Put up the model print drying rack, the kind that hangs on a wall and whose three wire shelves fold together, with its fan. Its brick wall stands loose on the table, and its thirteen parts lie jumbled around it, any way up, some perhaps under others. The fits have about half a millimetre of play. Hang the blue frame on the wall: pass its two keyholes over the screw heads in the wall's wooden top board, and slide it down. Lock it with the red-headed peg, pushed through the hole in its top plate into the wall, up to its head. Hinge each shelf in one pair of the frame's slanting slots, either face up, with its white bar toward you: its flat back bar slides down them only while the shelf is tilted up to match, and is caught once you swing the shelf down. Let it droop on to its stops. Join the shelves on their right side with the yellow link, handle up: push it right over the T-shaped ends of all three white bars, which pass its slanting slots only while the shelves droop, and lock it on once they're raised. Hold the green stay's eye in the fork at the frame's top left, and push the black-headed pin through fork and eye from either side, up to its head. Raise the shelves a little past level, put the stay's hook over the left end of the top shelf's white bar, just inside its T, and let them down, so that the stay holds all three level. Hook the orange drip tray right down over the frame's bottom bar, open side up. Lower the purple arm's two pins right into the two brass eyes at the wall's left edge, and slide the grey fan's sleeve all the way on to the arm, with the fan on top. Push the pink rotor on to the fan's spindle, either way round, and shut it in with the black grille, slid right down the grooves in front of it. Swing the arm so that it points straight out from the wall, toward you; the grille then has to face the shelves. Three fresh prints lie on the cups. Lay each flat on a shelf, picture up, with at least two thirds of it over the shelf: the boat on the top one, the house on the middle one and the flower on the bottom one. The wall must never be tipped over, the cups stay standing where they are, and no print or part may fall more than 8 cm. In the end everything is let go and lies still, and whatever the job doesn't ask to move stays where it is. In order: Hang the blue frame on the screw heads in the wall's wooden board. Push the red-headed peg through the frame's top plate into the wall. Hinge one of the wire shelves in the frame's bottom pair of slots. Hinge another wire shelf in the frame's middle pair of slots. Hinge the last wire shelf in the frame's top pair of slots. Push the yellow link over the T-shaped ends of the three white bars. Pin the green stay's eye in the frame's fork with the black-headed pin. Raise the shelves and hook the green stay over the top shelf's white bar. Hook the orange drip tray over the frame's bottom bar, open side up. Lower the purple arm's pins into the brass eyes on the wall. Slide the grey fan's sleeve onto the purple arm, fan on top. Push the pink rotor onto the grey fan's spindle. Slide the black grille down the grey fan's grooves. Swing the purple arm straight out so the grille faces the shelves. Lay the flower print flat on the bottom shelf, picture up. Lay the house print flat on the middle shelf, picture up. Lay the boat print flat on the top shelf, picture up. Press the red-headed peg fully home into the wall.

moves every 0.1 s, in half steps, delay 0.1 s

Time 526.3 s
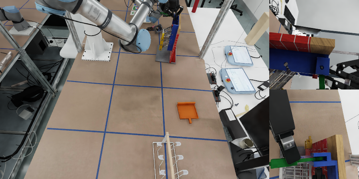C555 R582663532529595514594474479012 L573662542519504402512401498013

hold
hold
hold
R500498498 L500500500
R500496498 L500500502
R500496498
R500496500
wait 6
R500496500
R500494500
R500494502
R500494504
R503494506
R503494508
R503494510
R503494510
R503494510
R500500500
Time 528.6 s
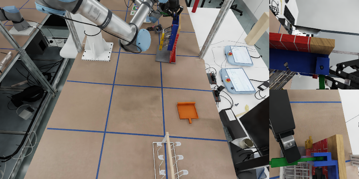C555 R582663532529595514594474479012 L573662543519504402512401498013

hold
hold
hold
hold
hold
hold
